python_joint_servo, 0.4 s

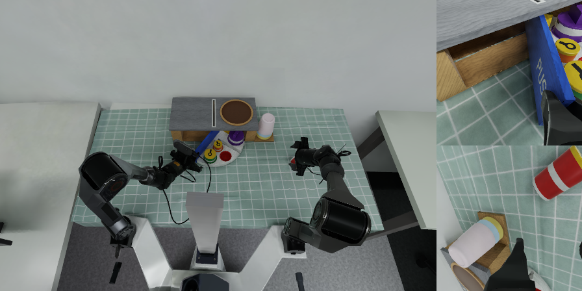R joints -17 74 -37 32 34 51, 289 -325 116, 50 16 -85, -87 9 -49, 60. L joints -41 98 -25 -15 -38 5, 307 70 72, 72 -45 -53, -52 -85 0, 8. Camera -162 -24 914, 52 0 -85, 3 -100 2
right.servo_j([-0.305, 1.292, -0.648, 0.566, 0.599, 0.889])
right.gripper.move(0.060)
left.servo_j([-0.708, 1.706, -0.437, -0.259, -0.661, 0.081])
left.gripper.move(0.008)

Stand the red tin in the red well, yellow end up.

right.servo_j([-0.460, 1.370, -0.703, 0.675, 0.696, 0.925])
right.gripper.move(0.059)
left.gripper.move(0.002)
